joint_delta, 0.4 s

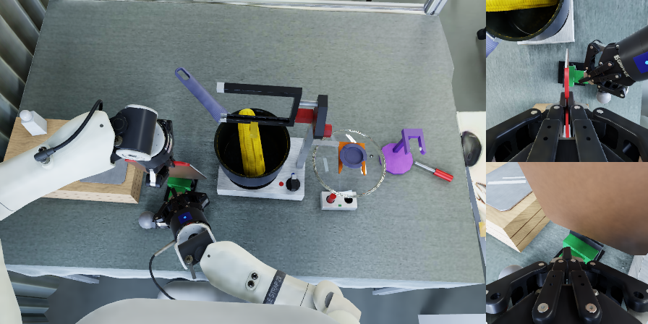R joints -24 8 68 -75 68 37 35, 385 132 71, 69 39 -61, 49 -87 0, 0. L joints -64 30 -67 -99 -22 -31 -92, 405 121 227, 13 -6 -99, -99 9 -14, 5. Camera 122 -36 988, 36 1 -93, 4 -100 0

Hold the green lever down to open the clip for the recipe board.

R489496519499476517493500 L420441405588551486495495
